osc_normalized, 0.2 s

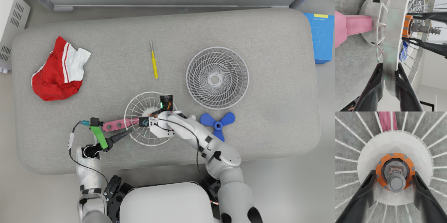R 295 21 60, 12 49 -86, 99 -6 10, 29. L 261 115 63, 35 -87 -36, 5 -36 93, 11. Camera 259 -16 1167, 5 -1 -100, -12 -99 1

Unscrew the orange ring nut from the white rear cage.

[-0.028, 0.003, -0.002, -0.003, 0.003, -0.002, -1.00, 0.000, 0.000, 0.000, 0.000, 0.000, 0.000, 0.91]
